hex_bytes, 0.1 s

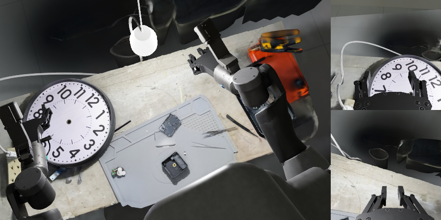R 82 1101 390, -40 73 56, 81 0 58, 21. L -347 1091 227, -28 60 75, 94 0 35, 72. Camera 1243, 0 98 21, 100 0 0

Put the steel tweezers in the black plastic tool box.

75A7CE7BE7FE75680CBF8800800800800800800000
